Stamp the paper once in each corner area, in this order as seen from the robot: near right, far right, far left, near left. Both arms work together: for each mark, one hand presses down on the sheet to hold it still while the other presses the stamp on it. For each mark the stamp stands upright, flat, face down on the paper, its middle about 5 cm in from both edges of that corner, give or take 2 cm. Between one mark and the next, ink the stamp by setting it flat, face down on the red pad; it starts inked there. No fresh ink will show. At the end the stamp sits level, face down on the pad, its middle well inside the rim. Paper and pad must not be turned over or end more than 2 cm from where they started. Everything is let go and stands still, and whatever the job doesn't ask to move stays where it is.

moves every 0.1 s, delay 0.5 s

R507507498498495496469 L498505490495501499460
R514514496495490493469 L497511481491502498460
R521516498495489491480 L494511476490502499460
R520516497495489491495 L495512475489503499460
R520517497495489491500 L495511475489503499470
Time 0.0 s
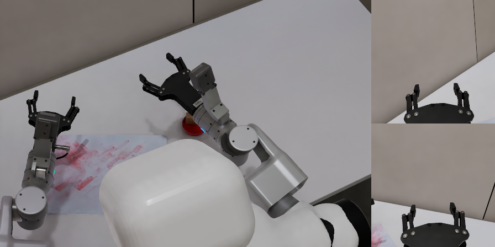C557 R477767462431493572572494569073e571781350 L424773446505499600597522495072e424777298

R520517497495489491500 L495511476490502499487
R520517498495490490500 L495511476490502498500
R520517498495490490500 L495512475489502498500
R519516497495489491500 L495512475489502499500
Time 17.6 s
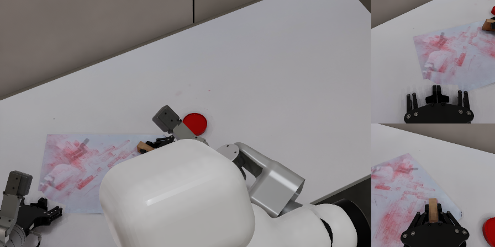C557 R470813436427551546554500584017e580777353 L415818404522557579596500473000e412764273

R502502504
R502502504
R502502503
R503502503
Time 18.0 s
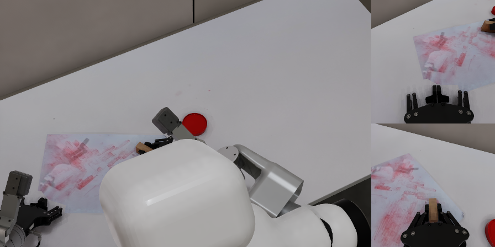C557 R469814436427550546554500584017e579777353 L415818404522557579596500473000e412764273

R503502503
R503502503
R503502503
R503502503
R503502503
R503502503
R503502503
R503502503
R503494503
R503486503
R508479508
R512473514502503501490
R518478519502504501490
R521485520502503501490
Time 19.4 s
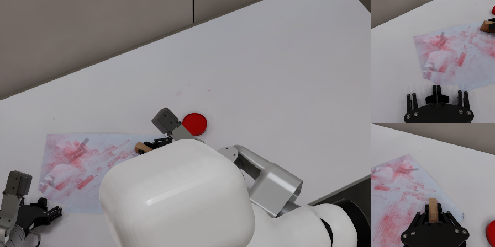C557 R469815436426549547554500584017e579777353 L415818404522557579596500473000e412764273

R524491522502503500490
R524492522502504501490
R524493522502504501490
R524494521502503500490
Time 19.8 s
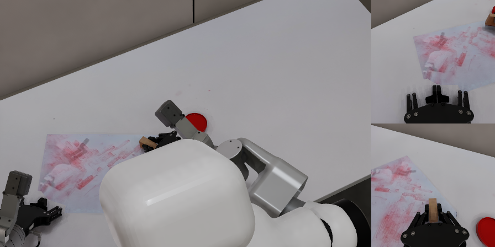C557 R472810437428551547555500584017e580777353 L415818404522557579596500473000e412764273

R524493522502503500490
R524493522501504501490
R524494522502504501490
R523494520502503501490
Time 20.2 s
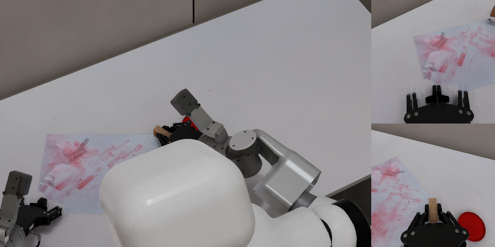C557 R481808444430550550558500581017e585774354 L415818404522557579596500473000e412764273

R516494514
R512497512502502500490
R511499510
R511500509502502500490
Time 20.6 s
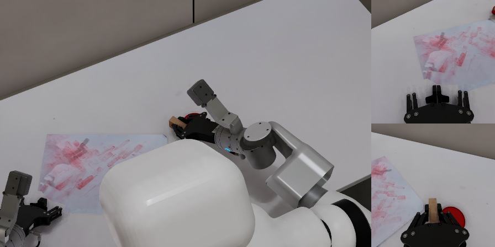C557 R490808451432551553561501579017e588773354 L415818404522557579596500473000e412764273

R510499509502502501490
R506496507
R503497505
R501498504
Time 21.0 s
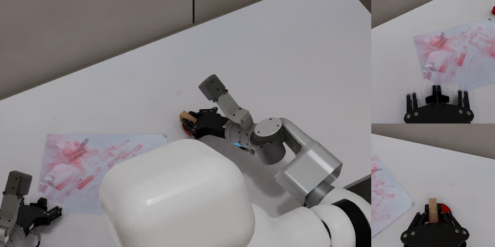C557 R496809455433551554563501578017e589771355 L415818404522557579596500473000e412764273

R501501502
R501501501
R501501501
R501501501
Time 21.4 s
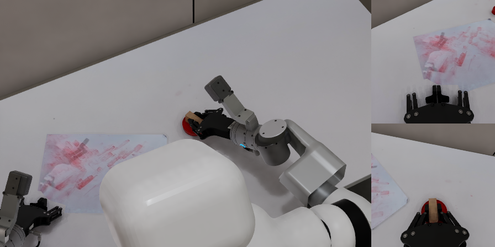C557 R499811456433550555564501577017e590771354 L415818404522557579596500473000e412764273

R501501502
R501501502
R501501501
R501501501
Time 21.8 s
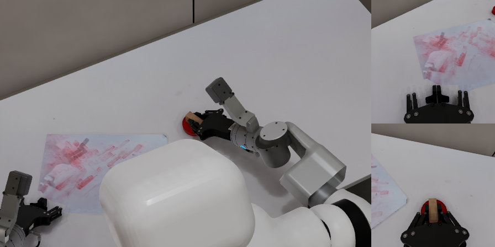C557 R499812456433549556564500577017e590771353 L415818404522557579596500473000e412764273

R501501501
R501501501
R501501501
R501501501
R501501501
R501501501
R501501501
R501501501
R501493504
R501485507
R491482506
R480480506502499500490
R472484501502497501490
R472487500503497501490
R472491499502498501490
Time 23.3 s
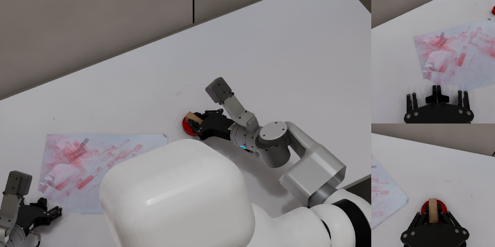C557 R499812456433550555564501577017e590771354 L415818404522557579596500473000e412764273

R472492499502498501490
R472492499502498501490
R473492499502498501490
R473492499502498501490
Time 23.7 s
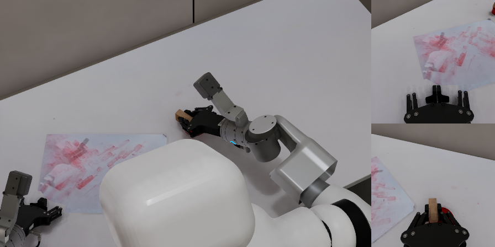C557 R491809455432551553562500579017e587772357 L415818404522557579596500473000e412764273

R473492499501498501490
R472492498501498501490
R472491499502498501490
R472492499502498501490
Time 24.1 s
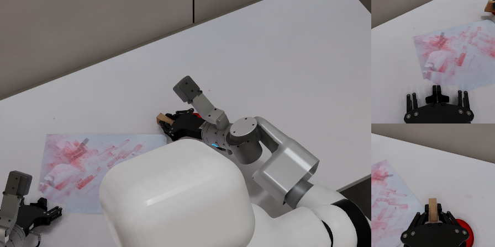C557 R481808453431551551559500580017e582775359 L415818404522557579596500473000e412764273

R473492500502498501490
R473493499502498501490
R473493499502498501490
R473493499501498501490
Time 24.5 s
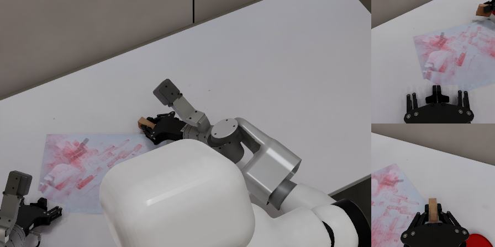C557 R469808449428551548556501583017e574777361 L415818404522557579596500473000e412764273

R473492499501498500490
R473492500502498500490
R472491499502498501490
R473492499502498501490
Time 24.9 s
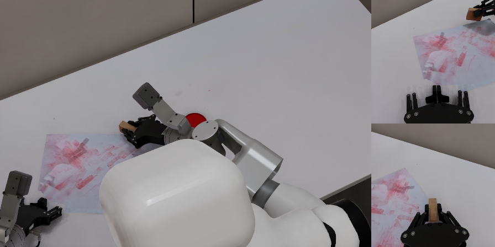C557 R458808447426550545553500585017e567778364 L415818404522557579596500473000e412764273

R473492499
R473493500501498501490
R472493499501498501490
R473492501502498501490
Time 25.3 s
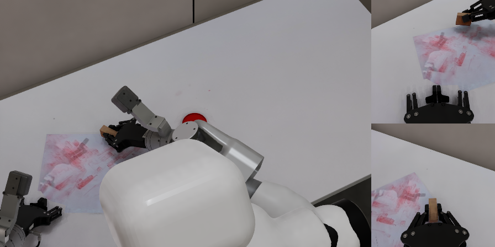C557 R447808444425551542549500587017e560779366 L415818404522557579596500473000e412764273

R472492499502498502490
R473495500502498501490
R476498500
R485497503501499501490
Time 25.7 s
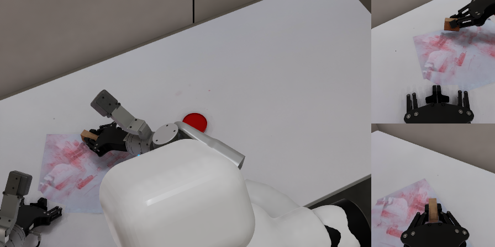C557 R436808441424551540546500589017e552779368 L415818404522557579596500473000e412764273

R491501504e497495509
R493503505502500502490
R495505505502499501490
R496503505
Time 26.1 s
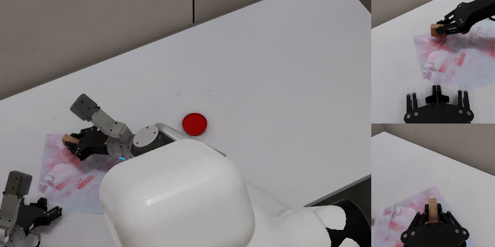C557 R426809438422551537543500590017e545778370 L415818404522557579596500473000e412764273

R496498505
R497498505
R499500506e502496507
R500502505e502496508
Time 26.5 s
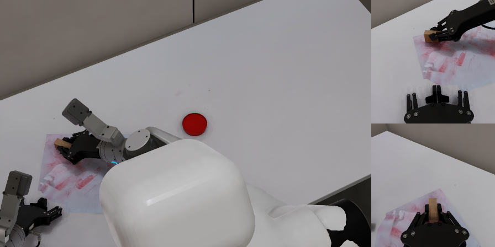C557 R421813437421550535541500591017e542777372 L415818404522557579596500473000e412764273

R502504505
R502503505
R503503505
R504503504
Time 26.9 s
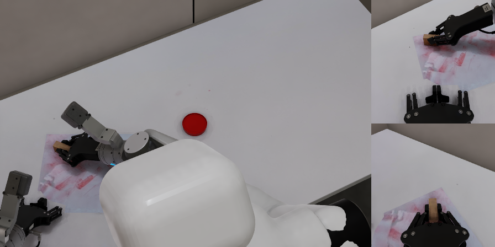C557 R420815437421550535541500591017e541777372 L415818404522557579596500473000e412764273

R504503504
R504503504
R504503504
R504503504
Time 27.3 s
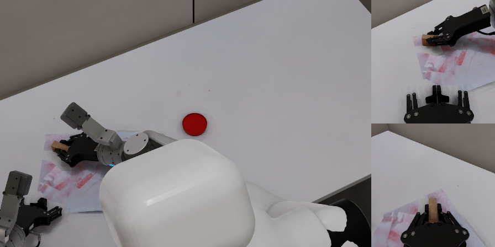C557 R419815437420549535540500591017e542776373 L415818404522557579596500473000e412764273

R504503504
R504503504
R504503504
R504503504
R504503504
R504503504
R504495504
R504487504
R508479506
R511472508501502501490
R518475510502503502490
R523482509502503502490
R527490510501504501490
R526491510501504502490
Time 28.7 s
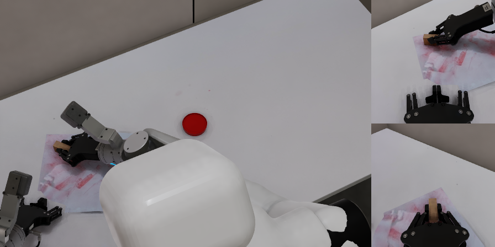C557 R421814437421551535541500591017e543776374 L415818404522557579596500473000e412764273

R526492510501503502490
R526492511501503501490e522498500
R526490511501503501490
R526491510502503501490
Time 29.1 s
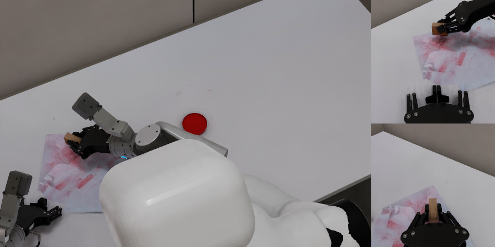C557 R429809440423551538544500590017e549776373 L415818404522557579596500473000e412764273

R526492510502503502490
R526492510501503502490
R526491510501503502490
R526491510502503501490
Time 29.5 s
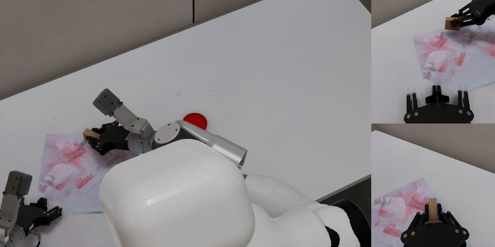C557 R440809442424551541547500588017e558777372 L415818404522557579596500473000e412764273

R526492510502503501490
R526491510501503502490
R526491510501503502490
R526491511502503501490
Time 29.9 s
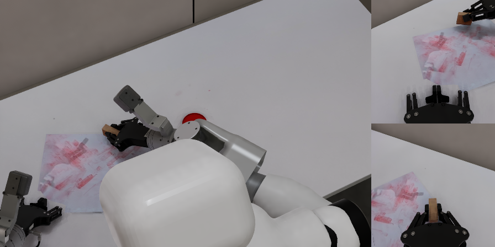C557 R451809445426551544551500586017e566776370 L415818404522557579596500473000e412764273

R526491510502503501490
R526491510502503502490
R526491510502503502490
R526492510501503501490
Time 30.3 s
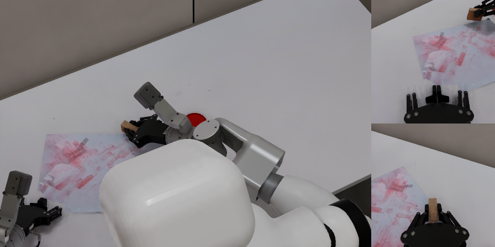C557 R462809448428551546554500584017e573775368 L415818404522557579596500473000e412764273

R526491510501502501490
R526491510502502501490
R527491511502503501490
R526491510502503502490
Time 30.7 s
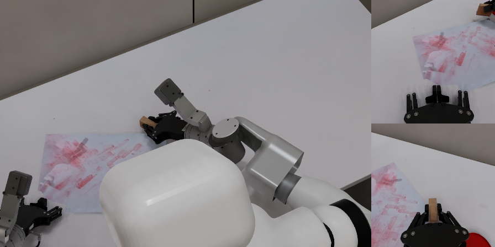C557 R473809451429551549557500582017e580773366 L415818404522557579596500473000e412764273

R526492510502503501490
R524494508502503501490
R514492507502502501490
R511496505
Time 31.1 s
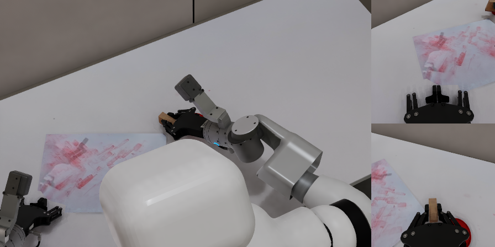C557 R484809454431551551560500580017e587770363 L415818404522557579596500473000e412764273

R510497504502501501490
R511499504e503500493
R508498504
R504496504502502502490
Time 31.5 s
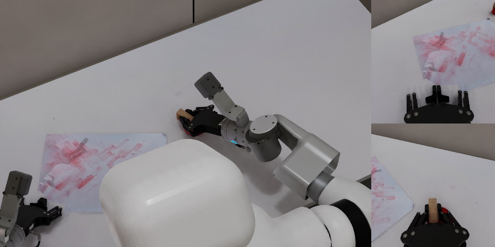C557 R494809456433551554563500578017e592767361 L415818404522557579596500473000e412764273

R501496503
R499498501
R499499501
R499501500
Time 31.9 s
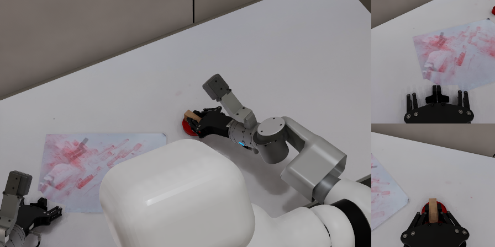C557 R498811456434551555564500577017e594767359 L415818404522557579596500473000e412764273

R499502500
hold
hold
hold
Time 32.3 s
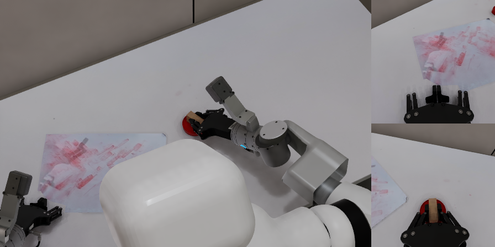C557 R499812456434550556565500576017e594767357 L415818404522557579596500473000e412764273

hold
R500493503 L500492500
R499485506 L500484500
R490482501500498500490 L500481510501503500500
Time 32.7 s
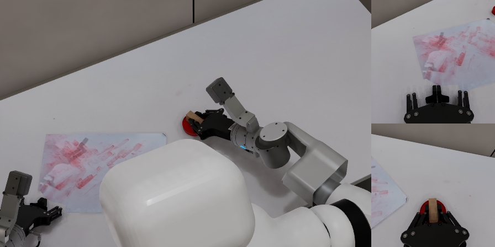C557 R499812456434549557565499576017e594767357 L415818404522557579596500473000e412764273

R480479497502497501490 L500483520501506500500
R474484492502496501490 L499489527501507501500
R472488490502496501490 L500493530502507500500
R473490489502496501490 L501495530502508500500
R473490489502496502490 L501496530501508500500
R473491489502496502490 L501495530501507500500
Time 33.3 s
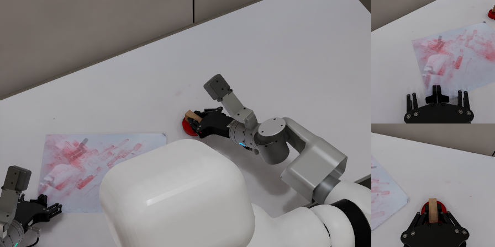C557 R499811456434551555564500577017e594767358 L415815405524558578596499471000e411763273

R473491489502496501490 L501495530501507501500
R473490489502497501490 L500495530501507501500
R473490489502497502490 L500495530501507500500
R472490488502496502490 L501495530501507500500
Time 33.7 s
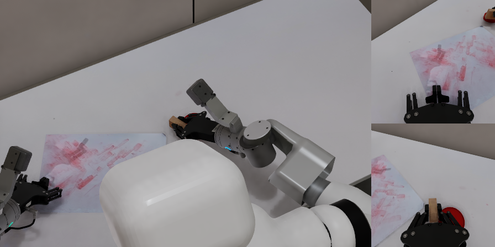C557 R489809451431551551560500580017e591769360 L416814415532558575592499461000e408764285

R473491489502496501490 L501496530501507500500
R473490489501496501490 L501497530502507500500
R473490489501496502490 L500498529501507500500
R474490490502497502490 L500504525500507500500
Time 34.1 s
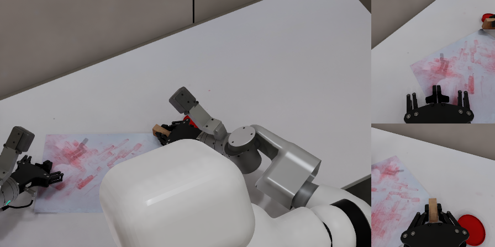C557 R478809444428551547555500583017e587771360 L416813427541558570587499450000e407764301

R474492490502497501490 L499509523501507500500
R474492489502496501490 L499510513501504500500
R474491489502497502490 L498508506
R474492489501497502490 L498505502
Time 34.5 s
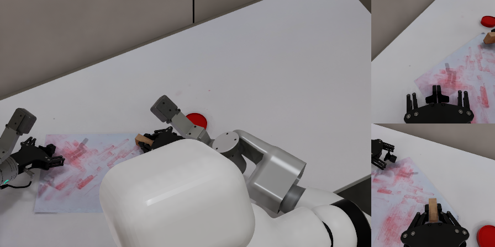C557 R468809438426551543550501586017e582774361 L417814438549558566581499441000e408762317

R474492489501496501490 L500503502
R474491490502496501490 L500502501
R473491490502497502490 L500504500
R474492489501497501490 L500503500
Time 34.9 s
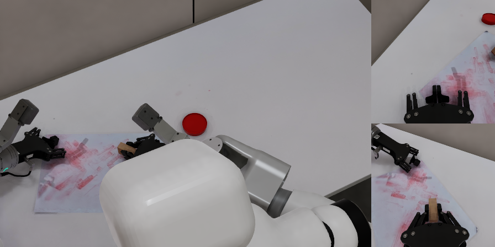C557 R458808432423551539546500589017e577776362 L417818444554557562576499435000e412758331

R474492489501497501490 L500503499
R474491490502497502490 L500503499
R474492490502496502490 L500503499
R474492490501496501490 L500503499
